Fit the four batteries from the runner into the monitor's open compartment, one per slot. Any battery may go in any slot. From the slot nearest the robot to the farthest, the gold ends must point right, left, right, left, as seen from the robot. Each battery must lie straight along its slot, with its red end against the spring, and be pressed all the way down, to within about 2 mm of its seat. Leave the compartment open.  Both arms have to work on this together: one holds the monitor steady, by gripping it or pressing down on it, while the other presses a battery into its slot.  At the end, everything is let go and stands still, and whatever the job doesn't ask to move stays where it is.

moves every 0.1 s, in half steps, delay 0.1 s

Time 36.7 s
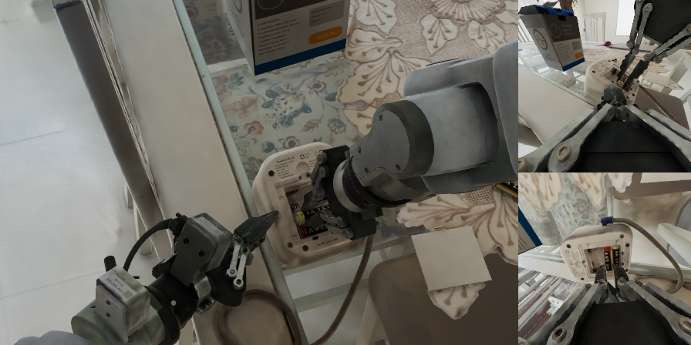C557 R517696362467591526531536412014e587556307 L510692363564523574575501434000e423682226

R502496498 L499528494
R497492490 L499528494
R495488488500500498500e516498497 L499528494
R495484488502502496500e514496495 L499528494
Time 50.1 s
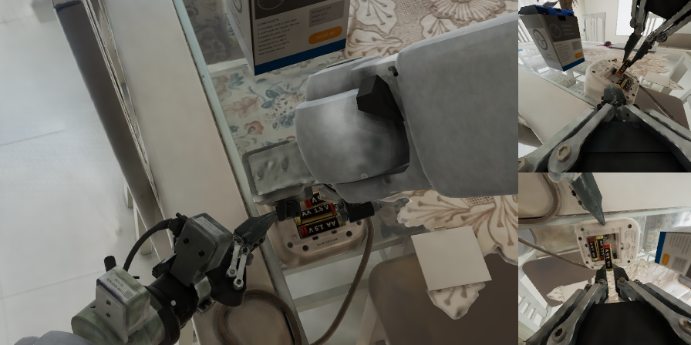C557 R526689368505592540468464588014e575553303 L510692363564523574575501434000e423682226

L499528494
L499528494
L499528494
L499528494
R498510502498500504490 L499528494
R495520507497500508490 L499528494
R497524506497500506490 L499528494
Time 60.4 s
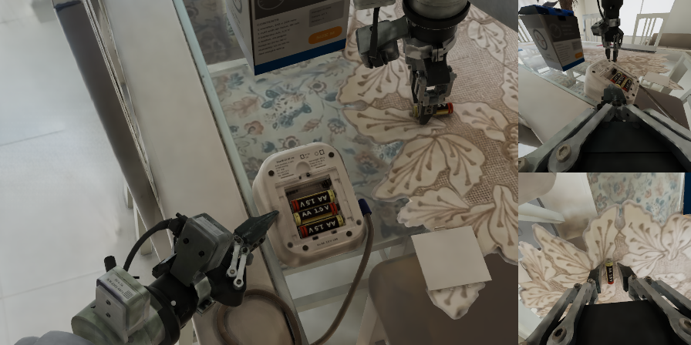C557 R553705406509600501484500599032e578590328 L510692363564523574575502434000e423682226

R500504500500500500468 L499528494
R498504500500500500477 L499528494
R498504498500500500488 L499528494
R500502498500500500488 L499528494
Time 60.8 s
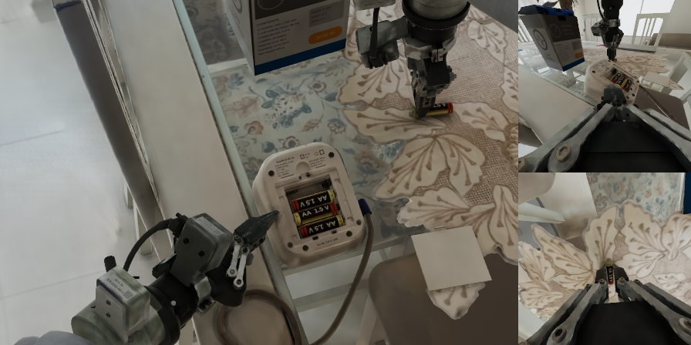C557 R554705406509600502484500599013e578589328 L510692363564523574575502434000e423682226

R500502498500498500488 L499528494
L499528494
L499528494
L499528494
L499528494
R500478498 L499528494
R500452498 L499528494
R485426487505496510490 L499528494
R472412476510490517490 L499528494
R460430455508488517490 L499528494
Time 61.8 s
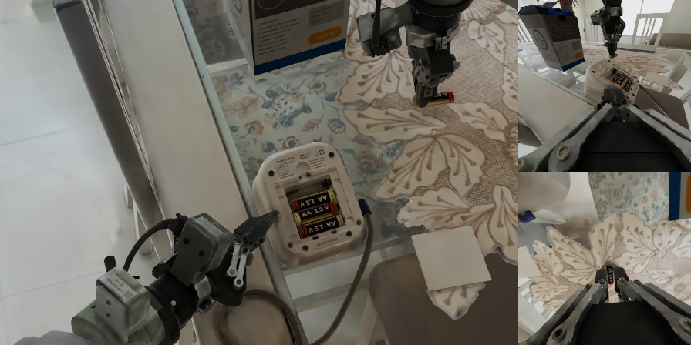C557 R551694404504600504481497598013e582582325 L510692363564523574575502434000e423682226

R453450448507488515490 L499528494
R457468450505490514490 L499528494
R457474450505492514490 L499528494
R451478446505490514490 L499528494
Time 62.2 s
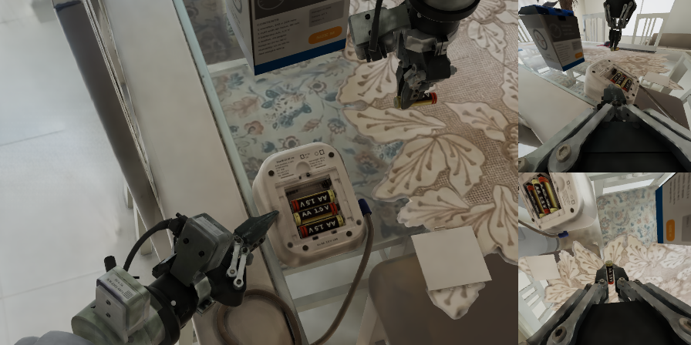C557 R543687395494599510475489596013e591571318 L510692363564523574575502434000e423682226

R453482446505490514490 L499528494
R453484448507492513490 L499528494
R451486444507492513490 L499528494
R453488446505490512490 L499528494
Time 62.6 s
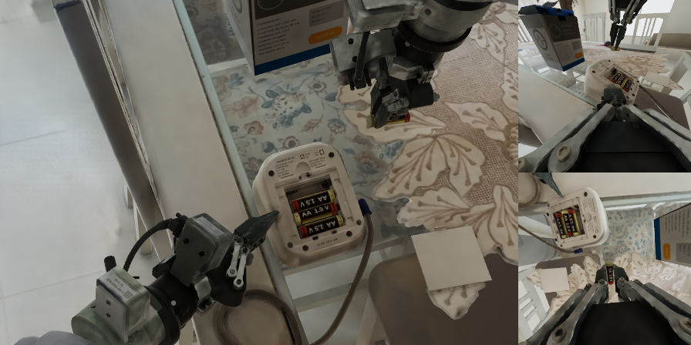C557 R533685385484598514471482594013e597566314 L510692363564523574575502434000e423682226

R453492448507490511490 L499528494
R449496446509490513490 L499528494
R453498446505490512490e510482483 L499528494
R455500452505492512490e505486488 L499528494
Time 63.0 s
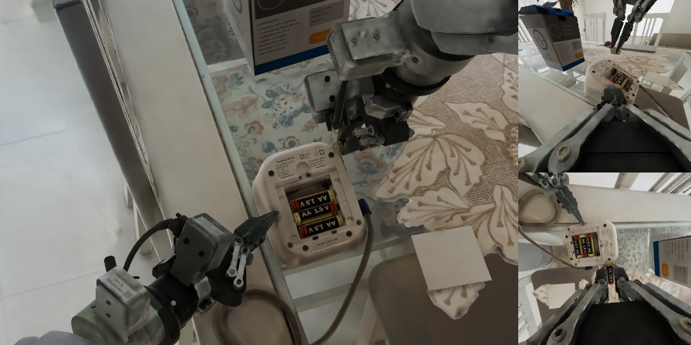C557 R523684375475595517466475591013e601563311 L510692363564523574575502434000e423682226

R463502463507494509490 L499528494
R468506463505494508490 L499528494
R473504470505494506490 L499528494
R478502478505496506490 L499528494
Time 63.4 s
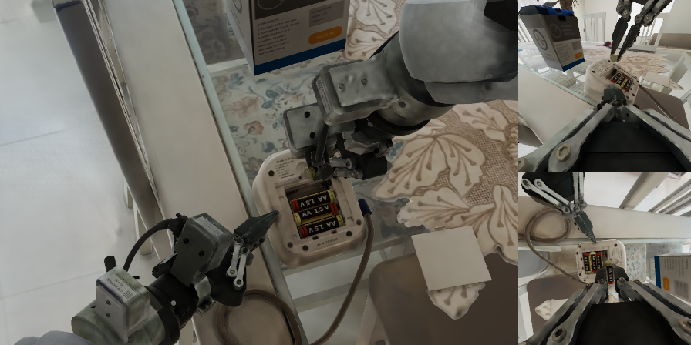C557 R517685369469593520464469588013e602562310 L510692363564523574575502434000e423682226

R487498487 L499528494
R489500493 L499528494
R488502495502498502490 L499528494
R485506493 L499528494
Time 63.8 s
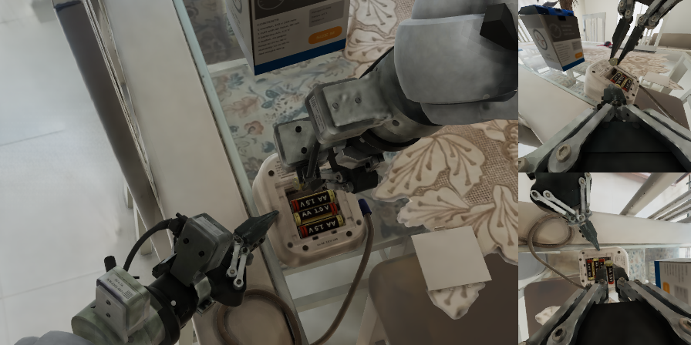C557 R514685368467592522464466587013e602563310 L510692363564523574575502434000e423682226

R487510491502496502490 L499528494
R487508491 L499528494
R489508491502498504490 L499528494
R491506493 L499528494
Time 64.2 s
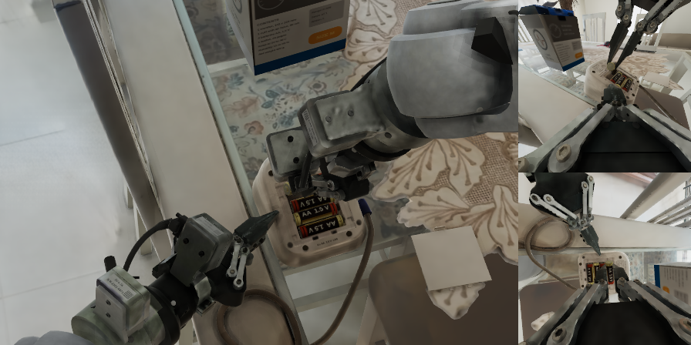C557 R512687366465591523463464586013e601563311 L510692363564523574575502434000e423682226

R497504494 L499528494
L499528494
L499528494
L499528494
L499528494
L499528494
L499528494
L499528494
R500508504 L499528494
R503514508502498502490 L499528494
